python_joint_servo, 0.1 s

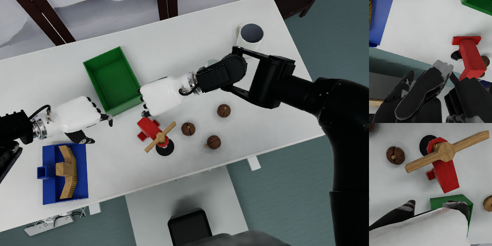R joints 85 -16 -14 57 -116 -27 38, 436 2 146, 12 15 -98, -15 98 14, 56, tips -18 129 189, -12 191 187, -25 143 149, -46 147 143, -68 151 138. L joints -92 40 25 -70 87 0 -39, 405 165 143, -44 -24 -87, 49 -87 0, 57, tips 43 107 189, 42 196 191, 49 130 148, 69 135 140, 89 138 129. Camera 191 -17 810, 26 -7 -96, -26 -96 0
right.servo_j([1.485, -0.276, -0.237, 0.992, -2.020, -0.466, 0.661])
right.gripper.move(0.056)
right.move_thumb(-0.018, 0.129, 0.189)
right.move_index(-0.012, 0.191, 0.187)
right.move_middle(-0.025, 0.143, 0.149)
right.move_ring(-0.046, 0.147, 0.143)
right.move_little(-0.068, 0.151, 0.138)
left.servo_j([-1.598, 0.706, 0.443, -1.230, 1.526, 0.007, -0.680])
left.gripper.move(0.057)
left.move_thumb(0.043, 0.107, 0.189)
left.move_index(0.042, 0.196, 0.191)
left.move_middle(0.049, 0.130, 0.148)
left.move_ring(0.069, 0.135, 0.140)
left.move_little(0.089, 0.138, 0.129)

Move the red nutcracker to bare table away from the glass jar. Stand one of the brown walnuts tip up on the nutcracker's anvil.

right.servo_j([1.405, -0.371, -0.213, 1.032, -1.911, -0.408, 0.596])
right.gripper.move(0.062)
left.servo_j([-1.601, 0.688, 0.439, -1.231, 1.519, -0.001, -0.661])
left.gripper.move(0.056)
left.move_thumb(0.043, 0.108, 0.189)
left.move_index(0.042, 0.195, 0.191)
